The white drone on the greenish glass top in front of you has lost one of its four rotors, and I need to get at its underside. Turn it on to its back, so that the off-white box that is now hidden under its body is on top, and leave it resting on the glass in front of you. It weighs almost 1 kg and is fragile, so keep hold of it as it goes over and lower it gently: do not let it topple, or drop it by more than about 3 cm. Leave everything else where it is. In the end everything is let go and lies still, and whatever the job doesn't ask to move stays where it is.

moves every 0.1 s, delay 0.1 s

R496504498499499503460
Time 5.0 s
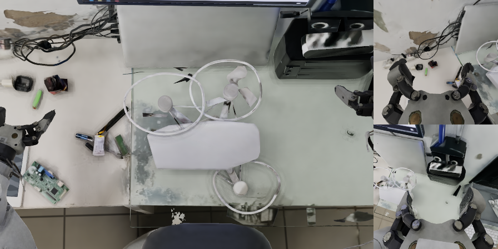C577 R585713323478559577596502526121e631715215 L411738318522529593597498478121e429764202

R492509496497498505460
R482522490493494512460
R474532486491492517478
R470544482489491521490e489533488
R466551479488490523500e487532483
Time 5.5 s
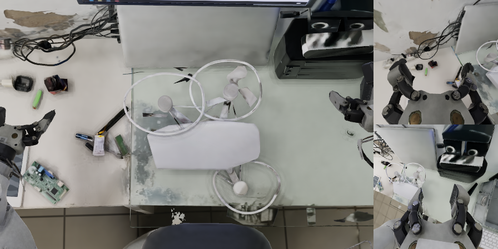C577 R576722318459561568591523534068e627725215 L411738318522529593597498478121e429764202

R468556478486491523500
R467557479486490524500
R467558480486490524500
R467559481486490524500e485521489
R468555484486490524500e487516497
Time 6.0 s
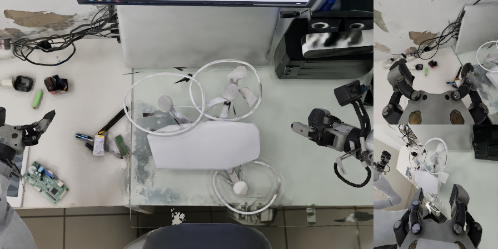C577 R559749307425549543565565539067e619741208 L411738318522529593597498478121e429764202

R470554487485490524500
R475542493488491521500
R480531498490493517500
R488517502494496511500e497502516
R492510502496497507500e504495512
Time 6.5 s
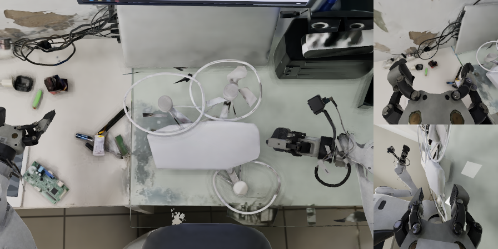C577 R546770302405524521529591530067e611750212 L411738318522529593597498478121e429764202

R498505501498498502500
R500502501
R501500500
hold
hold
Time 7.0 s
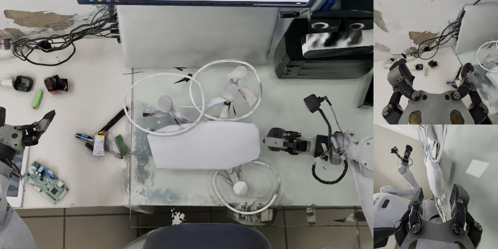C577 R545771302404522519527592529067e611749215 L411738318522529593597498478121e429764202

hold
R495502501500500502500
R490504501500499503500
R481505502499498506500
R476504504499498507500e493505511
R472502504499498508500e493504512
R473502504499497508500
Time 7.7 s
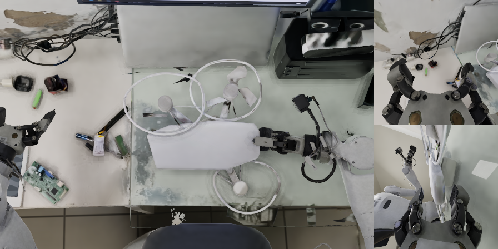C577 R537773303402514516518594528067e608752217 L411738318522529593597498478121e429764202

R476501504500498507500
R478500504500498506500
R485499503500499505484
R490499502500499503484e500498507
R496500501500500501460e504496504
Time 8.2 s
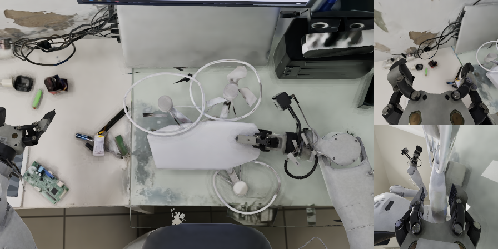C577 R527773304401504513507596528057e603755221 L411738318522529593597498478121e429764202

R499501501500500500460
R500500500500500500460
R500499501500500500466
R500499501500500500466
R499499500500500500466
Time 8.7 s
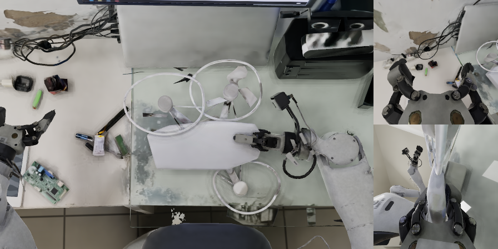C577 R527773304401503513507596528036e604754222 L411738318522529593597498478121e429764202

R499499500
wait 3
R500495500500499498490
R500490500500499497490
R500478499501497493490
R500467499502495490490
R499457500504493486490
R498453500504492484490e522470521
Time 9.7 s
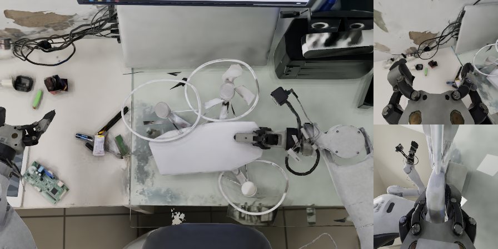C577 R527766303402518507519594526036e608749224 L411738318522529593597498478121e429764202

R498456499506491483490e519468526
R498462499506490482490
R497468499506490482490
R496467500507490483490
R496468500508489484490e502468532
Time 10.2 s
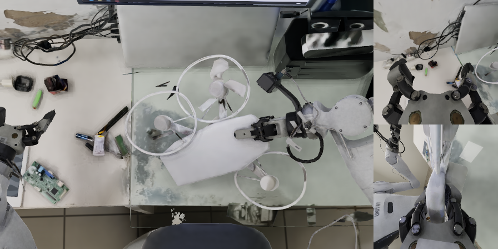C577 R527752302413550494544581537036e614736237 L411738318522529593597498478121e429764202

R495468500509489484490e501464532
R497470500509489483490
R497470501510488484490
R495470501511487486490
R499471502511488485490
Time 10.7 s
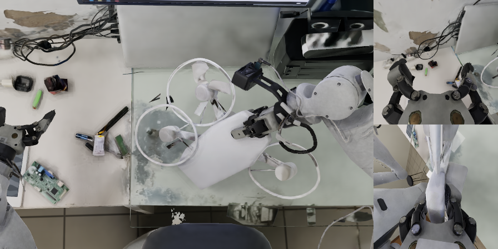C577 R525740300434574487555559558036e612719252 L411738318522529593597498478121e429764202

R500472502512488486490
R500472502513488486490
R500473501514487488490
R500474501514486489490
R499477501514486490490
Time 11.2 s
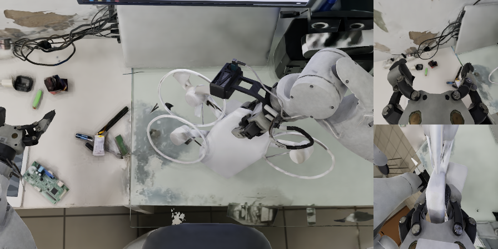C577 R525729300456590492550532581036e611693258 L411738318522529593597498478121e429764202

R499479501515486491490
R500482500515486492490
R500484500516486493490e499475493
R500488501516486495490e502479490
R501490501516485495490
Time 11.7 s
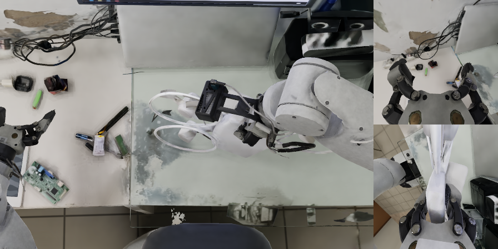C577 R525722299470595508526500597036e609679256 L411738318522529593597498478121e429764202

R502493501516485497490
R501495500516485498490
R501496500516485500490e513493482
R500496501516484501490e514494480
R503498501516485501490
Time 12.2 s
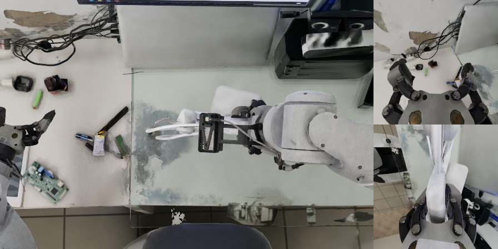C577 R526722299469592523500475597036e614677250 L411738318522529593597498478121e429764202

R503500501516485502490
R502503499515485504490
R502504500514485505490
R502506500513484505490
R502508500513484506490
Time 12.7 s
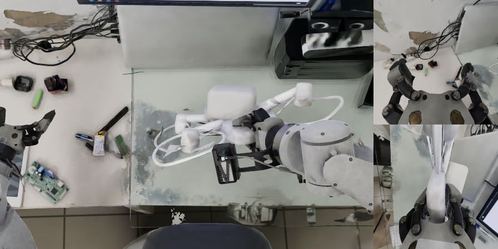C577 R527725299455582535475451583036e623685241 L411738318522529593597498478121e429764202

R502510500513485508490
R503512500512485508490
R504514500511485508490
R504515500511485509490
R503516500510485510490
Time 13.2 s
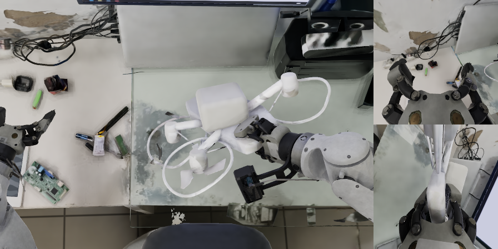C577 R527733298432565534460428557036e630697228 L411738318522529593597498478121e429764202

R503518501509486511490
R504521502508486511490
R504522502508485511490
R503523501507484511490
R502524501507484512490
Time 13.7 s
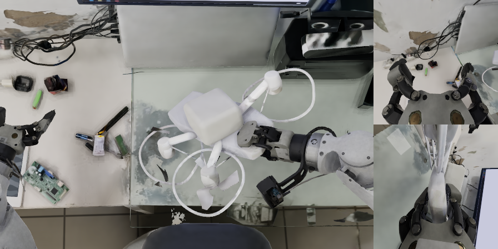C577 R527743297414547521461415535036e631701223 L411738318522529593597498478121e429764202

R501523501505486511490
R501521502504488509490
R501513502503492507490
R500507503502495505490
R499501503502498503490
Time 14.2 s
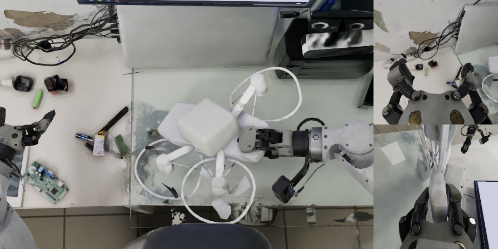C577 R528753297405532503469407522036e629705231 L411738318522529593597498478121e429764202

R499497503
R499495502
R499494503
R499494503
R499494502
R499495502
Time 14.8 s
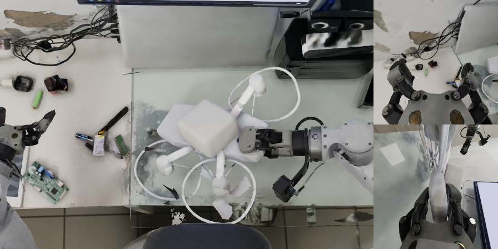C577 R528754297405531502470407521036e628705232 L411738318522529593597498478121e429764202

R499496502
R499497501
R500498501
hold
hold
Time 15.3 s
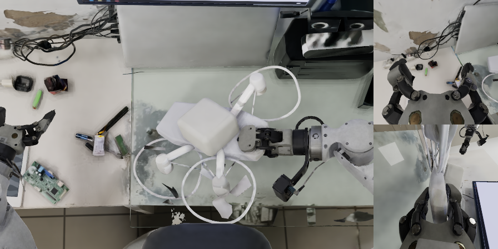C577 R528753297405531503471407520036e628705232 L411738318522529593597498478121e429764202

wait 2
R501505500
R502510500
R504518499
R505523498
R505527498
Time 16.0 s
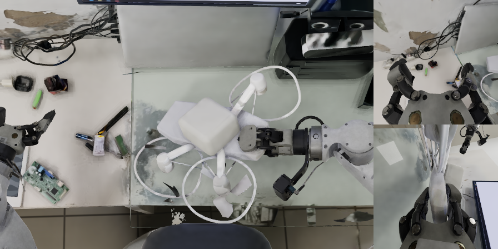C577 R529756298405530503471406519036e628706233 L411738318522529593597498478121e429764202

R505530497
R505534497
R505538496498500498490
R505540495497499497490
R504539495497499497490
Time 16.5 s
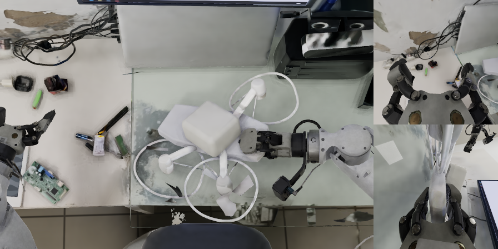C577 R530768298404528504473405518036e626709236 L411738318522529593597498478121e429764202

R503535495498500498490
R504533495498500498490e495513503
R505529495497500496490
R505526495497500496490
R505522495497500496490
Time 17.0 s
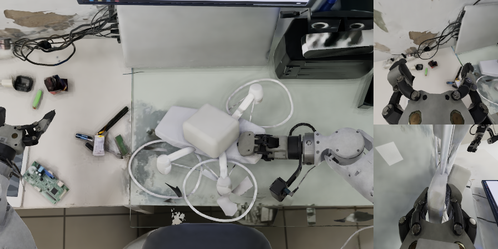C577 R530776299404526503475405518038e624714239 L411738318522529593597498478121e429764202

R505519494497500496490
R505517494497500496490
R505516494497500496490
R505516494498500496490
R505516494498500496490
R504514495498500496490
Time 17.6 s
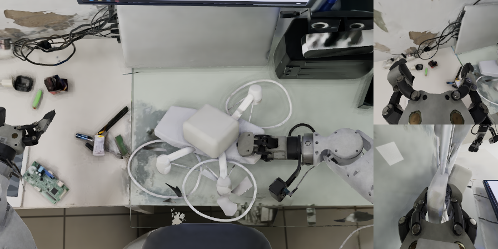C577 R530779298404527503474405518040e623715239 L411738318522529593597498478121e429764202

R503509497498500497460
R502505498499500499460
R502503499499500499460
R502502500499500499460
R501502500
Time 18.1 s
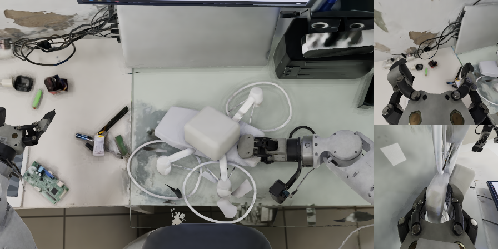C577 R531781297405530502471406520044e623715239 L411738318522529593597498478121e429764202

hold
hold
R502502500500500497514
R503502500500500494513
R507501500500500490510
R506492502501500489500
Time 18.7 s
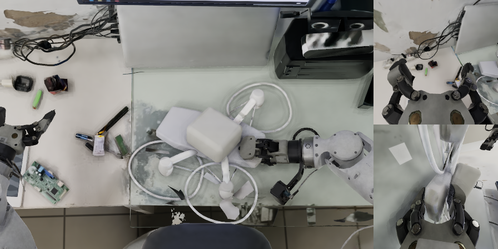C577 R533785296408538502463410522054e624714238 L411738318522529593597498478121e429764202

R512492502501500488500
R515492501501499488500
R519491501501499492500
R522490501502500497500
R524486501502500500505
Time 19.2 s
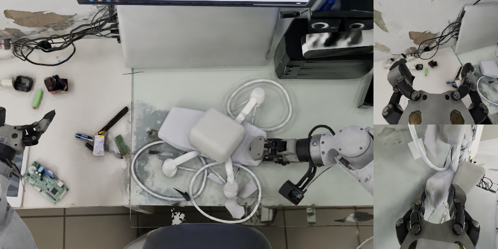C577 R543786296418557502444420522056e627708234 L411738318522529593597498478121e429764202

R526483501502499501505
R527471502502499504509
R527461503502500506507
R524452505503501508510
R521448504504500509507
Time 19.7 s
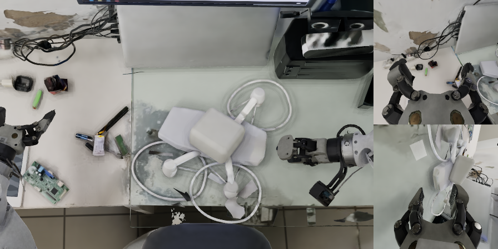C577 R559777295417555501446419523067e630705226 L411738318522529593597498478121e429764202

R515452504504499508500
R510457505504500507500
R503472504503500505500
R498485503503499503500
R495491502502498502500
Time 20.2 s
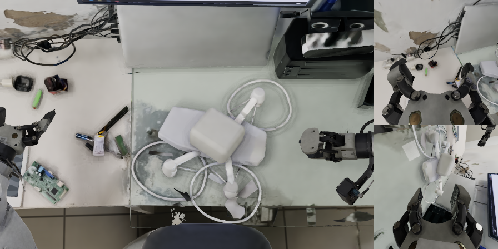C577 R566762296412548503454414523072e632703219 L411738318522529593597498478121e429764202

R495491502502499502500
R495491502502499502500
R495491502503499502500
R496493501
R497496500
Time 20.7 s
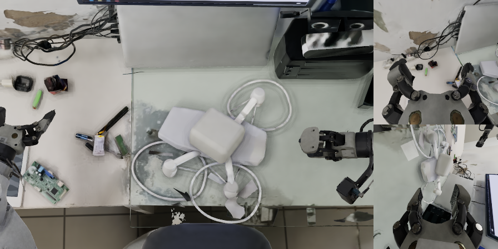C577 R565760296412547503455413521072e632703220 L411738318522529593597498478121e429764202

R499497500
hold
hold
hold
hold
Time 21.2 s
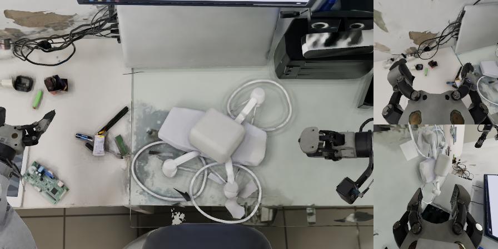C577 R565759296411546503455413520072e632703219 L411738318522529593597498478121e429764202

hold
hold
hold
hold
hold
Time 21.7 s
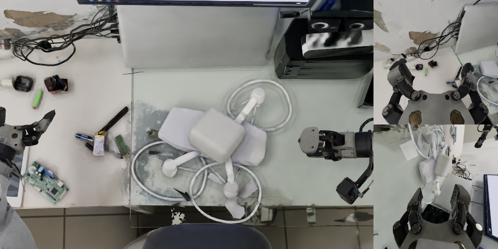C577 R565759296411546503455413520072e632703219 L411738318522529593597498478121e429764202

hold
hold
hold
hold
hold
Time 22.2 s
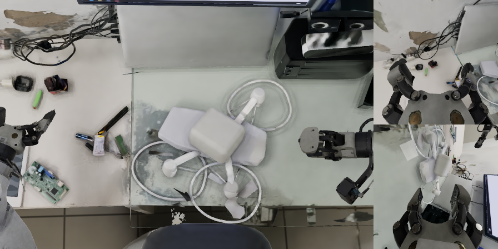C577 R565759296411546503455413520072e632703219 L411738318522529593597498478121e429764202

done
